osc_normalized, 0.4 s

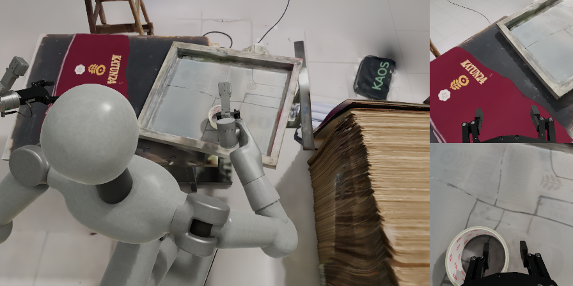R 477 -126 108, 66 20 -73, 42 -90 14, 43. L 262 428 276, 76 -31 -58, -39 -92 -1, 71. Camera -110 -293 1227, 37 14 -92, 36 -93 0

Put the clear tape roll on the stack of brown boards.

[0.000, -0.003, -0.006, 0.006, -0.002, 0.009, 1.00, 0.000, 0.000, 0.000, 0.000, 0.000, 0.000, -1.00]
